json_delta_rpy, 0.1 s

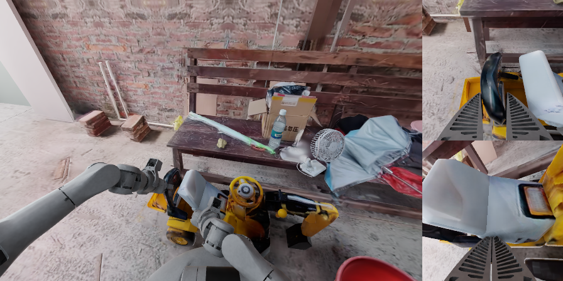R 484 96 304, 63 26 -73, -17 -88 -45, 0. L 573 258 387, 57 -11 -82, -19 -98 0, 50. Base. Camera 42 28 1059, 80 2 -60, 2 -100 0

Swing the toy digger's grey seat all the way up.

{"right": {"position": {"x": -4.3, "y": 1.0, "z": 0.7}}, "left": {"grip": 0.06}}
